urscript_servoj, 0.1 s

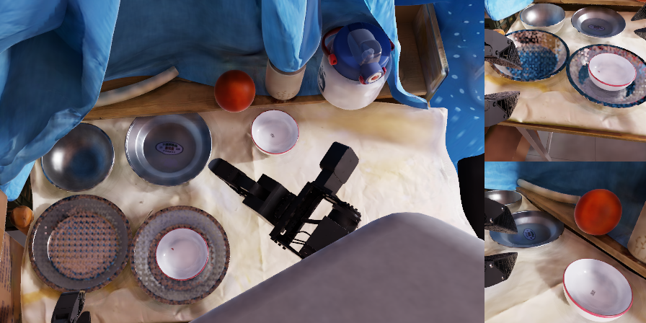R joints 9 -18 29 -105 -88 4 -24, 431 -7 52, 72 46 -52, -33 -44 -84, 26. L joints 37 69 -32 -146 -46 55 -17, 263 246 73, 61 -13 -78, -77 11 -62, 31. Camera 139 28 887, 33 -9 -94, -26 -97 0
servoj([0.1519, -0.3057, 0.5143, -1.8265, -1.5350, 0.0772, -0.4116]) # right
rq_move(184) # right
servoj([0.6516, 1.2043, -0.5607, -2.5502, -0.8043, 0.9586, -0.2975]) # left
rq_move(169) # left

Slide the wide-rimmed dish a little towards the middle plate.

servoj([0.1160, -0.2913, 0.5169, -1.7603, -1.5390, 0.0819, -0.3706]) # right
rq_move(182) # right
rq_move(172) # left
